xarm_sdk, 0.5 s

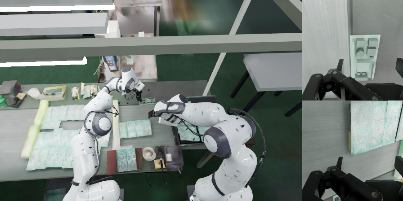R 523 -13 125, 10 50 -86, -6 87 50, 88. L 762 81 71, 0 -26 -97, 100 1 0, 88. Camera -88 40 1250, 57 -3 -82, -4 -100 0
right.set_servo_cartesian([523.2, -12.7, 124.5, 150.1, 6.7, -179.9])
right.set_gripper_position(850)
left.set_servo_cartesian([761.9, 81.0, 71.0, 179.8, 14.8, 90.4])
left.set_gripper_position(850)

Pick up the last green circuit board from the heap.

right.set_servo_cartesian([530.8, -27.0, 144.8, 144.0, 5.7, -180.2])
right.set_gripper_position(849)
left.set_servo_cartesian([762.0, 80.9, 69.5, 179.9, 14.6, 90.4])
